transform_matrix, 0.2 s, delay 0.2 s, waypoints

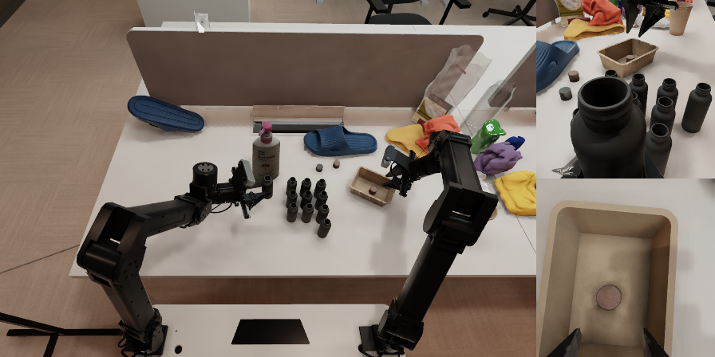R 445 -382 84, 23 46 -86, 90 -43 1, 37. L 370 14 145, 26 -94 -21, -96 -27 2, 31. Camera -85 21 863, 57 -2 -82, 0 -100 2
right matrix: 0.364 0.902 0.230 0.445 0.778 -0.431 0.457 -0.382 0.511 0.013 -0.859 0.084; gripper: 0.037
left matrix: 0.073 -0.962 0.261 0.370 -0.202 -0.271 -0.941 0.014 0.977 0.016 -0.214 0.145; gripper: 0.031

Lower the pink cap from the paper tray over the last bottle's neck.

right matrix: 0.379 0.899 0.220 0.442 0.776 -0.439 0.453 -0.383 0.504 -0.001 -0.864 0.083; gripper: 0.038
left matrix: 0.069 -0.966 0.250 0.366 -0.202 -0.259 -0.945 0.013 0.977 0.014 -0.212 0.144; gripper: 0.000
